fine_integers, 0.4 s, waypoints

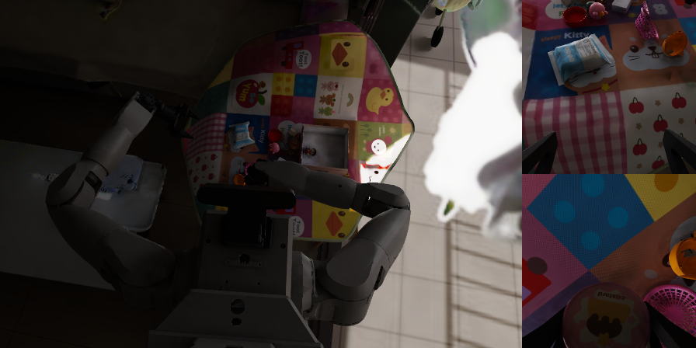R 377 -5 84, 1 0 -100, 64 77 1, 56. L 601 278 148, -10 -76 -65, -99 13 0, 89. Camera -18 -38 1322, 35 2 -94, 6 -100 0
37715,-535,8441,10659,29472,105,5620,60080,27775,14831,15745,-17962,7324,8918

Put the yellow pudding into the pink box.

45414,-13621,12041,15211,27439,60,1555,60079,27784,14829,15742,-17974,7339,9000
